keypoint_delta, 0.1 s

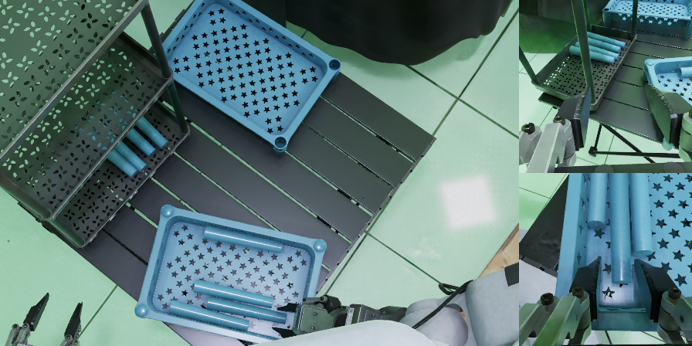R 34 1288 56, -64 75 13, 21 1 98, 31. L -283 1143 71, 21 50 84, 97 0 -25, 45. Camera 1334, 0 97 23, 100 0 0

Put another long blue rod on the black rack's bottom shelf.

R496508502508501531495500470 L500500500496500501504500499
